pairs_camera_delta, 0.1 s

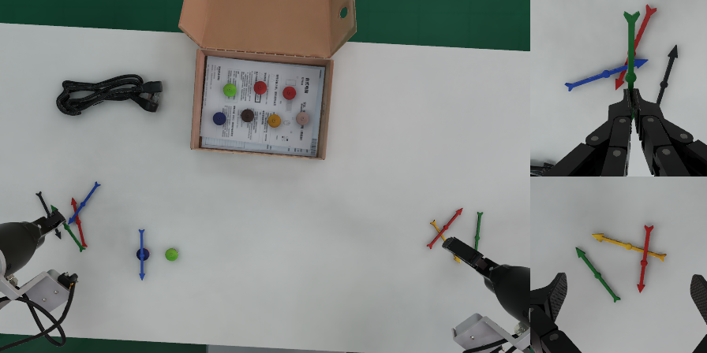R 348 143 749, 1 -8 100, -79 -61 -4, 99. L -365 77 772, -4 -13 99, -83 56 4, 3. Camera 835, 0 7 -100

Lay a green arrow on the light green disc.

R: position x=+0 y=+0 z=+0 rotation rx=-0.1 ry=-0.1 rz=+0.0 | L: position x=+15 y=+6 z=-12 rotation rx=+0.4 ry=+0.5 rz=-11.4 grip=-3
